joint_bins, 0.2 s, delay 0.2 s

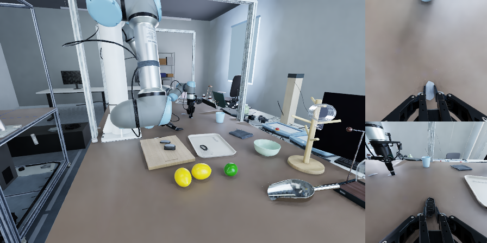R joints 4 -60 84 -54 38 72, 383 -65 16, 81 12 -57, 14 -99 -1, 29. L joints -44 -134 -64 -109 -119 -9, 604 216 13, 0 0 -100, -74 -68 0, 25. Camera 49 -1247 464, 29 91 -31, 95 -31 0

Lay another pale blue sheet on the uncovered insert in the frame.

128 128 128 128 128 128 1 127 129 121 134 127 129 0
